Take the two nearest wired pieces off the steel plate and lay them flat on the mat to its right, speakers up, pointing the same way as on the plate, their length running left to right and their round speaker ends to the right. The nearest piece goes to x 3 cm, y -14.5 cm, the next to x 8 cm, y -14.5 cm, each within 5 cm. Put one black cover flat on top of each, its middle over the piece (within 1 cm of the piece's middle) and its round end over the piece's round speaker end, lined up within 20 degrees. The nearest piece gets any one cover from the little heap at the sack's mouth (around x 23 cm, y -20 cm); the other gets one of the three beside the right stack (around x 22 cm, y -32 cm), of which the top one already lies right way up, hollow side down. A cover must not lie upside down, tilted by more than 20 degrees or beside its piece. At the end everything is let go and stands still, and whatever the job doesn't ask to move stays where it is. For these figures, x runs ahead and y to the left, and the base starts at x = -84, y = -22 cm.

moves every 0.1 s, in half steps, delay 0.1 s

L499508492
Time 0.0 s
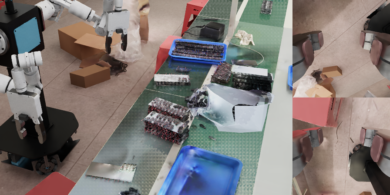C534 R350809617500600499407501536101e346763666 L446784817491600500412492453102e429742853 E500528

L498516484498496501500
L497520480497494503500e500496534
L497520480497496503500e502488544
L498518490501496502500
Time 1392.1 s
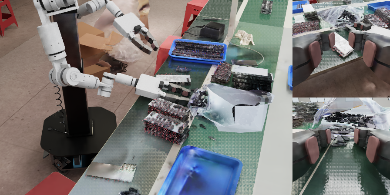C534 R553777663596520479478504402072e392725634 L508739730566546441432504427045e379726843 E500528

hold
hold
hold
hold
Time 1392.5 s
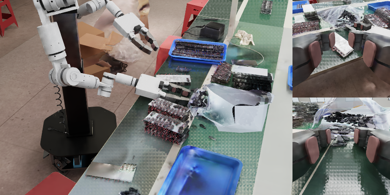C534 R553777663596520479478504402072e392725634 L508739730566546441432504427045e379726843 E500528

hold
hold
hold
hold
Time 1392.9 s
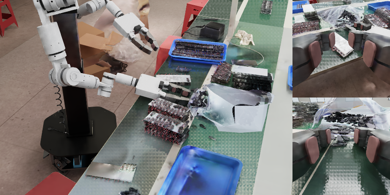C534 R553777663596520480478504402072e392725634 L508739730566546441432504427045e379726843 E500528

hold
hold
hold
hold
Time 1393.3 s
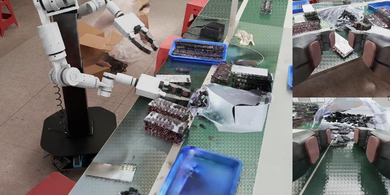C534 R553777663596520479478504402072e392725634 L508739730566546441432504427045e379726843 E500528

hold
hold
hold
hold
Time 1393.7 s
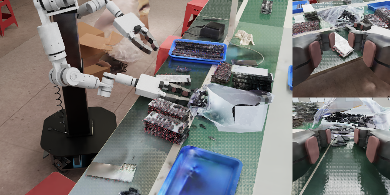C534 R553777663596520479478504402072e392725634 L508739730566546441432504427046e379726843 E500528

hold
hold
hold
hold
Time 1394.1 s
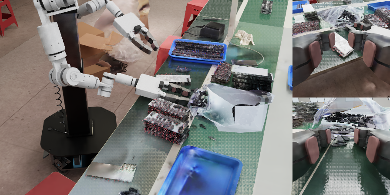C534 R553777663596520479478504402072e392725634 L508739730566546441432504427044e379726843 E500528

hold
hold
hold
hold
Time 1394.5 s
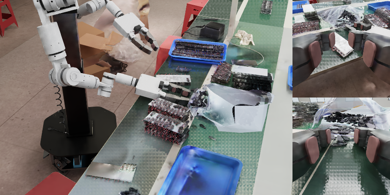C534 R553777663596520479478504402072e392725634 L508739730566546441432504427046e379726843 E500528

hold
hold
hold
hold
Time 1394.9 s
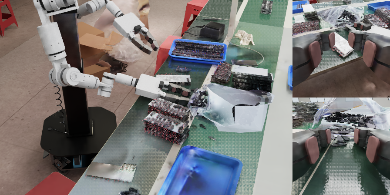C534 R553777663596520479478504402072e392725634 L508739730566546441432504427046e379726843 E500528

hold
hold
hold
hold
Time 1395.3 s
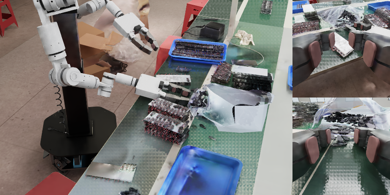C534 R553777663596520480478504402072e392725634 L508739730566546441432504427047e379726843 E500528

hold
hold
hold
hold
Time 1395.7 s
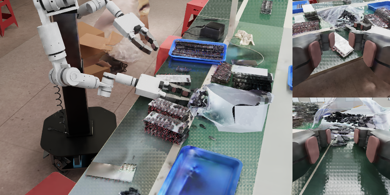C534 R553777663596520479478504402072e392725634 L508739730566546441432504427047e379726843 E500528

hold
hold
hold
hold
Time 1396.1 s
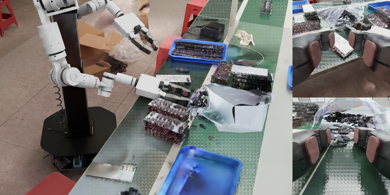C534 R553777663596520479478504402072e392725634 L508739730566546441432504427047e379726843 E500528

hold
hold
hold
hold
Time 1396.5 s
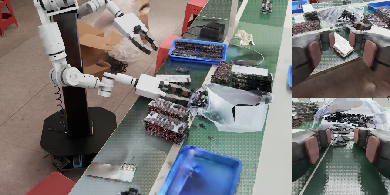C534 R553777663596520479478504402072e392725634 L508739730566546441432504427047e379726843 E500528

hold
hold
hold
hold
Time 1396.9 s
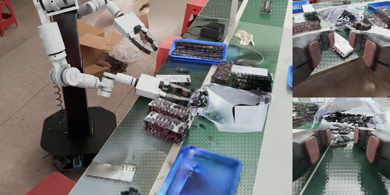C534 R553777663596520479478504402072e392725634 L508739730566546441432504427048e379726843 E500528

hold
hold
hold
hold
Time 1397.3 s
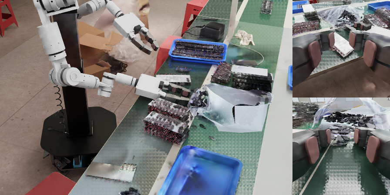C534 R553777663596520479478504402072e392725634 L508739730566546441432504427048e379726843 E500528

hold
hold
hold
hold
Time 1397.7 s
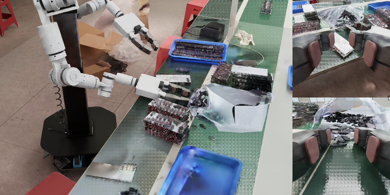C534 R553777663596520479478504402072e392725634 L508739730566546441432504427048e379726843 E500528

hold
hold
hold
hold
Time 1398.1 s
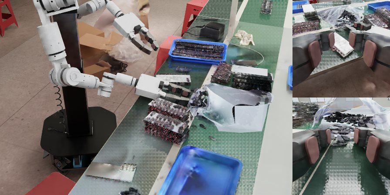C534 R553777663596520479478504402072e392725634 L508739730566546441432504427047e379726843 E500528

hold
hold
hold
hold
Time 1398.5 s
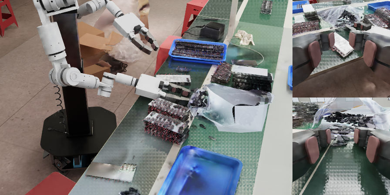C534 R553777663596520480478504402072e392725634 L508739730566546441432504427047e379726843 E500528

hold
hold
hold
hold
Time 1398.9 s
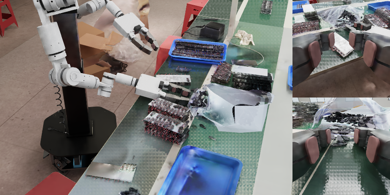C534 R553777663596520480478504402072e392725634 L508739730566546441432504427047e379726843 E500528

hold
hold
hold
hold
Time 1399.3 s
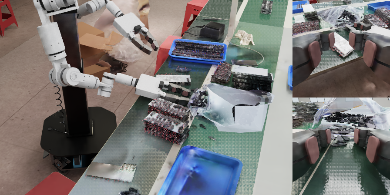C534 R553777663596520479478504402072e392725634 L508739730566546441432504427046e379726843 E500528

hold
hold
hold
hold
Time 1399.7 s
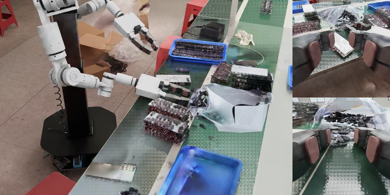C534 R553777663596520479478504402072e392725634 L508739730566546441432504427046e379726843 E500528

hold
hold
hold
hold
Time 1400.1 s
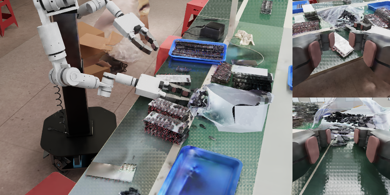C534 R553777663596520479478504402072e392725634 L508739730566546441432504427046e379726843 E500528

hold
hold
hold
hold
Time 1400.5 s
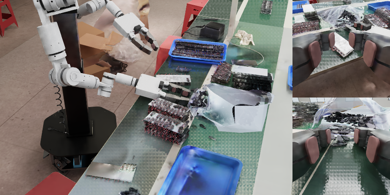C534 R553777663596520479478504402072e392725634 L508739730566546441432504427045e379726843 E500528

hold
hold
hold
hold
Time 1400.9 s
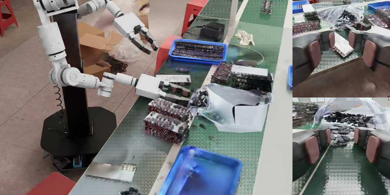C534 R553777663596520479478504402072e392725633 L508739730566546441432504427045e379726843 E500528

R494500501
R490500503
R485502504
R483502504
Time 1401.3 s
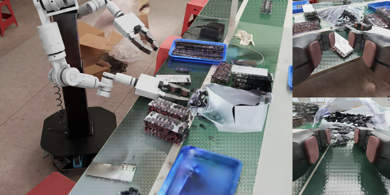C534 R552777663596520479478504402073e391725633 L508739730566546441432504427045e379726843 E500528

R485502504
R492502503
R492500503
R490500503
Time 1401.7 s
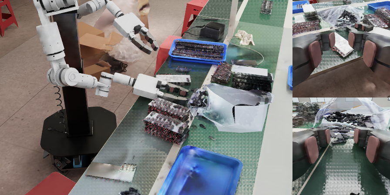C534 R550777664596520479478504402073e390725633 L508739730566546441432504427045e379726843 E500528

R488502502
R490500503
R492500503
R492502503
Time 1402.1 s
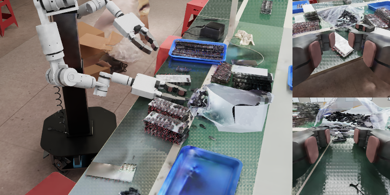C534 R548777664596520480478504402073e388725633 L508739730566546441432504427045e379726843 E500528

R494502501
R494500501
R494500501
R494502501
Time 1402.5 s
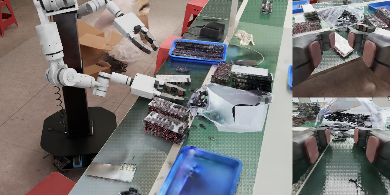C534 R547777665596520480478504402073e387725633 L508739730566546441432504427045e379726843 E500528

R494502501
R494500503
R494500501
R494502501
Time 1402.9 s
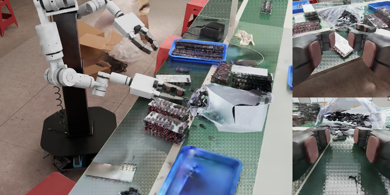C534 R546777665596520480478504402073e387725633 L508739730566546441432504426046e379726843 E500528

R496500501
R496500501
R496502501
R496502501
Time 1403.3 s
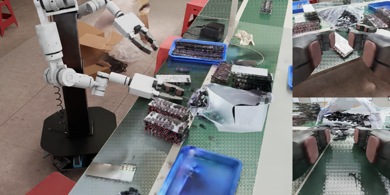C534 R545777665596520480478504402073e386725633 L508739730566546441432504426046e379726843 E500528

R496500501
R494500501
R496500501
hold
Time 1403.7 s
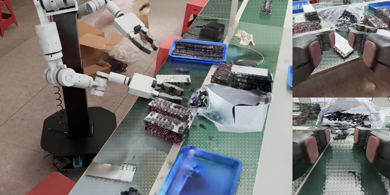C534 R544777665596520480478504402073e386725633 L508739730566546441432504426046e379726843 E500528

hold
hold
hold
hold
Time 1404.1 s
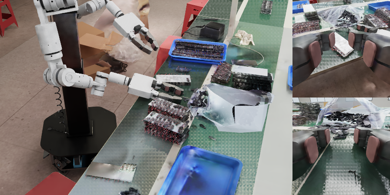C534 R544777665596520480478504402073e386725633 L508739730566546441432504426046e379726843 E500528

hold
hold
hold
hold
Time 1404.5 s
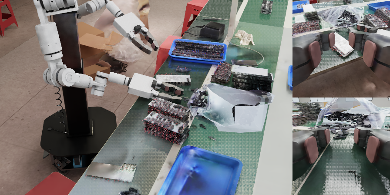C534 R544777665596520480478504402073e386725633 L508739730566546441432504426046e379726843 E500528

hold
hold
hold
hold
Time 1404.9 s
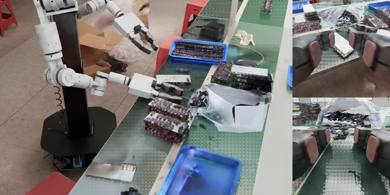C534 R544777665596520480478504402073e386725633 L508739730566546441432504426047e379726843 E500528

hold
hold
hold
hold
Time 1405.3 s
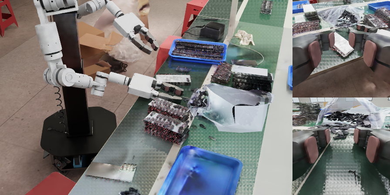C534 R544777665596520480478504402073e386725633 L508739730566546441432504426048e379726843 E500528

hold
hold
hold
hold
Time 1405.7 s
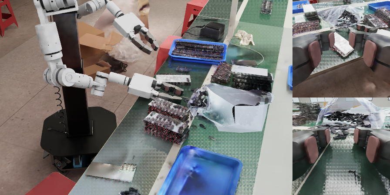C534 R544777665596520480478504402073e386725633 L508739730566546441432504426048e379726843 E500528

hold
hold
hold
hold
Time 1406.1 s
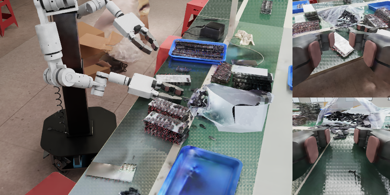C534 R544777665596520480478504402073e386725633 L508739730566546441432504426048e379726843 E500528

hold
hold
hold
hold
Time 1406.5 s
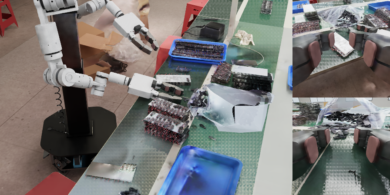C534 R544777665596520480478504402073e386725633 L508739730566546441432504426048e379726843 E500528

hold
hold
hold
hold
